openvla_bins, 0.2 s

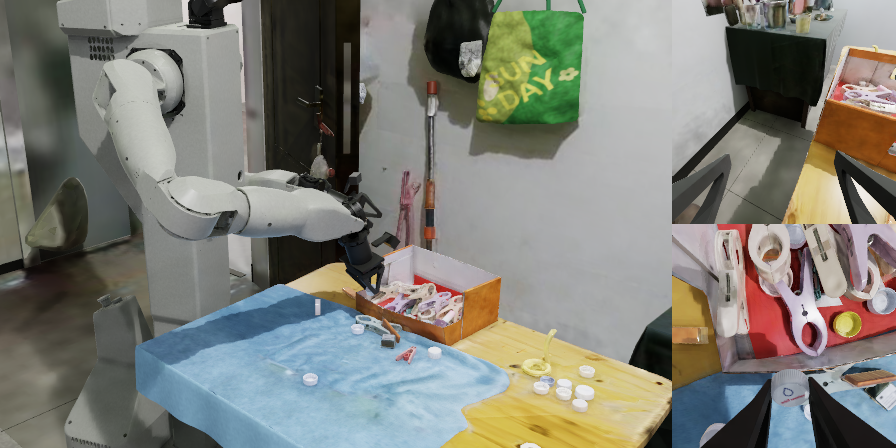R 86 155 1910, 29 82 49, 53 29 -79, 30. L 104 -13 2177, 89 41 -18, -33 33 -88, 90. Camera 889, 0 -94 -34

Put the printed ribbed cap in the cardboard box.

133 129 140 126 125 133 48 128 128 128 128 128 128 253
